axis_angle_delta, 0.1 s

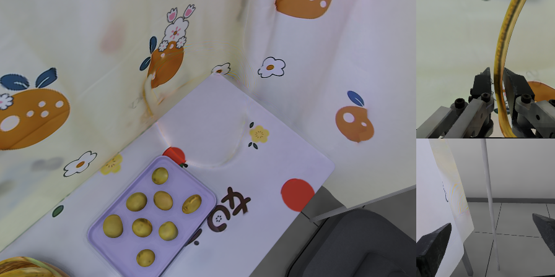R 424 -335 203, 93 26 -28, 26 -96 -1, 88. L 673 782 293, 97 23 -2, -5 12 -99, 15. Camera 449 386 753, 28 -29 -91, -72 -69 -1

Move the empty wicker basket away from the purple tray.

left position: -0.1 0.2 0.0; rotation: 0.06 -0.38 0.92 0.5; gripper: 4.8
